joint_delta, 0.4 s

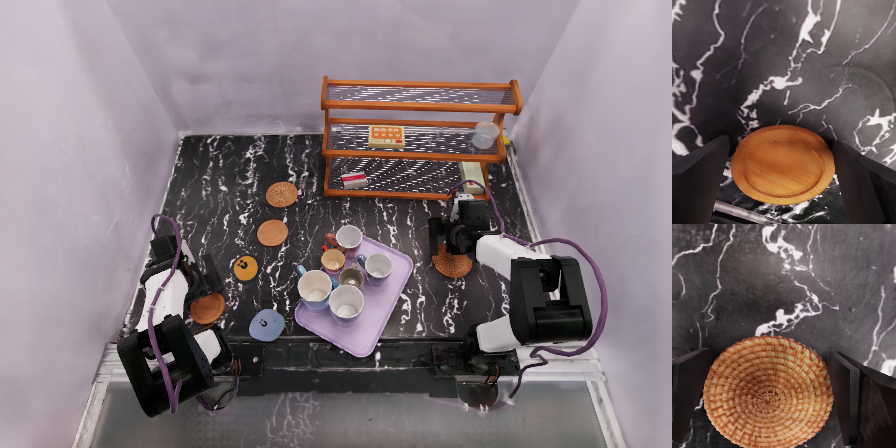R joints 3 82 34 -5 1 0, 309 -293 18, 60 2 -80, 4 -100 1, 90. L joints 25 61 27 -35 -1 -4, 162 385 17, 31 17 -94, 48 -87 0, 86. Camera -185 0 942, 52 3 -85, 0 -100 -3

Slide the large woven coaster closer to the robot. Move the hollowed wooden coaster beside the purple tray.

R507350398421487493500 L484367450405496495499
